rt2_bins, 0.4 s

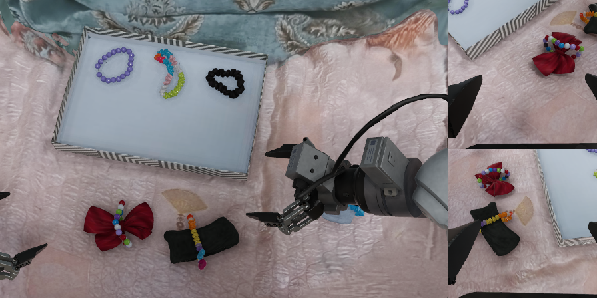R 429 -43 135, 28 77 -58, 93 -37 -5, 98. L 404 295 123, 46 -61 -64, -82 -57 -5, 98. Camera 106 29 1062, 38 -3 -92, -7 -100 0

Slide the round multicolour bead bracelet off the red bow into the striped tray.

0 130 162 115 130 127 156 0 127 121 112 130 130 106 0
